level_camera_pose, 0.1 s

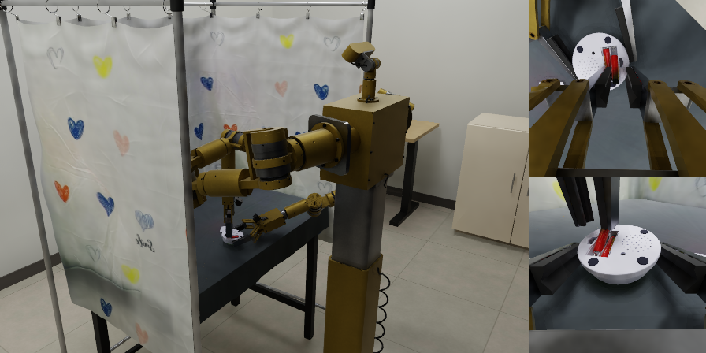R -137 856 1633, -91 32 -27, -29 1 96, 85. L -136 812 1609, -1 100 2, -4 2 -100, 19. Camera 875, 0 34 94, 100 0 0
R466714658409532473471501596085 L466703652499600502496502400019

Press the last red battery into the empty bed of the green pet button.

R466714659409532474472500596044 L466702653509600504501504400014
